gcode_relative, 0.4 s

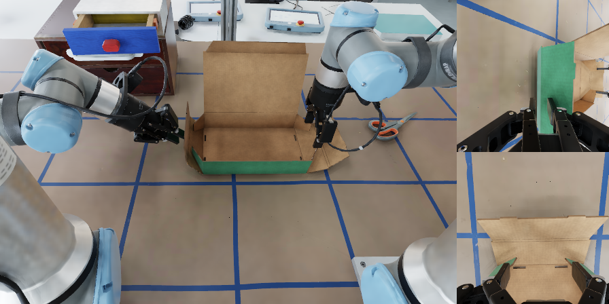R 429 -214 56, -1 0 -100, -100 -3 1, 88. L 405 138 73, 16 -68 -71, 2 -72 69, 22. Camera -78 32 577, 65 -3 -76, -2 -100 2

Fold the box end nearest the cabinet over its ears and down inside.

T1 G91 G1 X0.0 Y0.0 Z0.0 A0.0 B0.0 C0.0 S87.3
T2 G91 G1 X1.0 Y-20.6 Z-8.6 A-4.6 B-0.2 C0.0 S45.9
